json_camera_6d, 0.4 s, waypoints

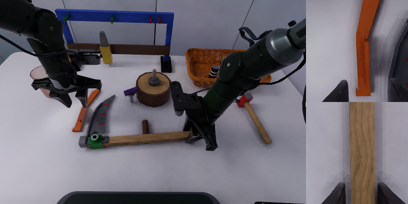R 103 94 477, -30 68 67, -10 -72 68, 29. L -217 1 475, -3 64 77, 100 0 4, 39. Camera 439, 3 -65 -76
{"right": {"position": [0.103, 0.094, 0.477], "rotation": [-0.950, -0.134, -0.282, -0.100, -0.724, 0.683], "gripper": 0.029}, "left": {"position": [-0.217, 0.001, 0.475], "rotation": [-0.024, -0.767, 0.641, 0.999, 0.001, 0.039], "gripper": 0.039}}

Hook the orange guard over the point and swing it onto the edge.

{"right": {"position": [0.103, 0.094, 0.477], "rotation": [-0.950, -0.134, -0.281, -0.100, -0.724, 0.683], "gripper": 0.028}, "left": {"position": [-0.219, 0.032, 0.509], "rotation": [-0.024, -0.757, 0.652, 0.999, 0.003, 0.041], "gripper": 0.024}}
